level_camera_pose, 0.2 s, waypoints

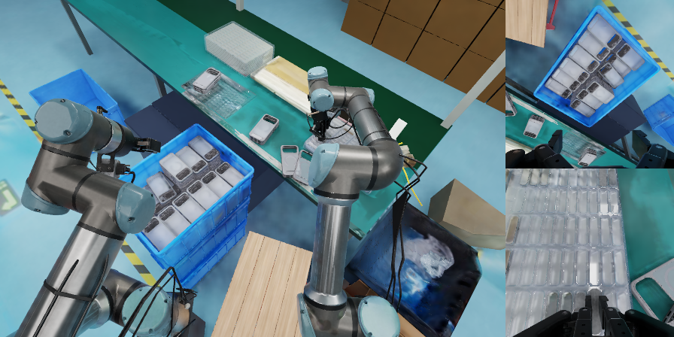R 340 974 811, 24 94 -25, -70 -1 -71, 13. L -293 618 465, 4 88 48, -100 1 6, 88. Camera 1039, 2 84 55, 100 -3 0
R585743453524594475430499429013 L427655366504588548400501506088

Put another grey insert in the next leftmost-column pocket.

R584743454524594476429500429012
